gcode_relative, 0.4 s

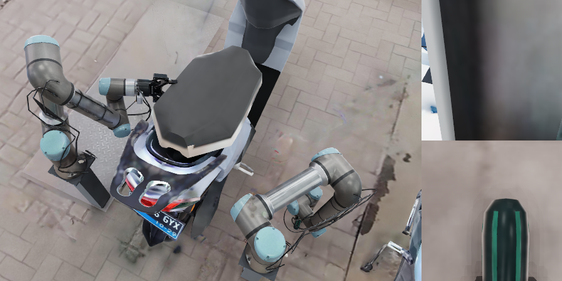R 388 -633 28, -19 0 -98, 1 100 0, 33. L 430 125 803, 47 -87 -15, -28 1 -96, 72. Camera -351 -410 2066, 43 20 -88, 42 -91 0

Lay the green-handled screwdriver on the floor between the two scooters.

T1 G91 G1 X-0.1 Y-0.1 Z-3.4 A0.0 B0.0 C0.0 S0.0
T2 G91 G1 X-1.3 Y-0.1 Z-2.7 A0.1 B-0.8 C0.2 S31.7
